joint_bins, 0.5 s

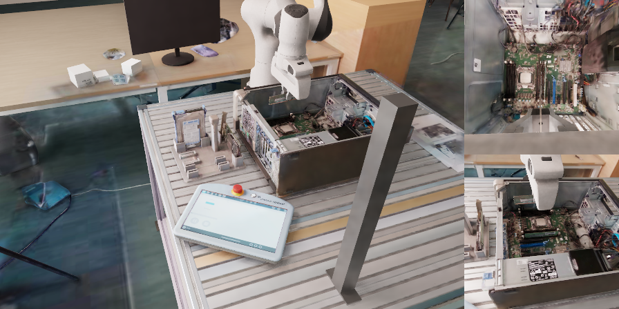R joints -10 -9 36 -151 9 141 -68, 378 177 217, -3 -1 -100, 74 67 -3, 1. Camera 1487 402 812, -74 -28 -60, -36 93 0

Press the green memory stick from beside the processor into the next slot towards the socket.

120 161 141 120 70 163 186 0
